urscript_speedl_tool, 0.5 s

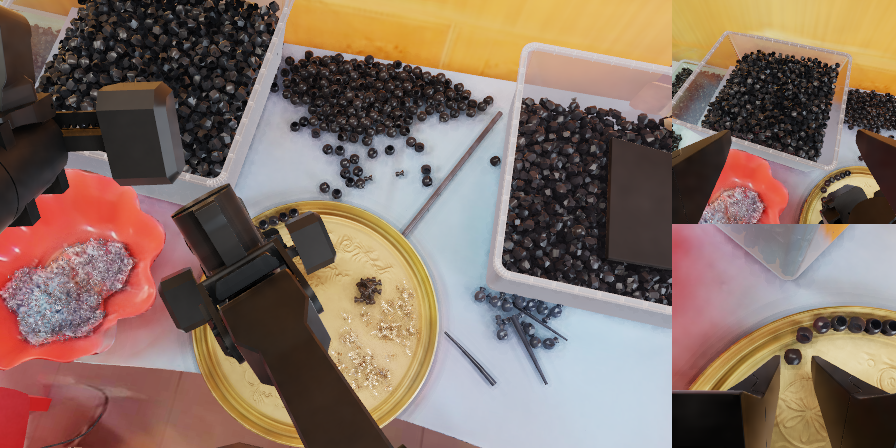R -110 620 184, -24 85 47, 90 0 44, 20. L -197 341 218, -4 65 76, 100 1 5, 86. Camera 657, 0 94 34, 100 0 0

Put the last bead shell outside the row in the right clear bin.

speedl(in_tool([-0.006, 0.001, 0.026, 0.00, 0.00, 0.00]), a=5) # right
rq_move(192) # right
speedl(in_tool([0.000, 0.000, 0.000, 0.00, 0.00, 0.00]), a=5) # left
rq_move(0) # left
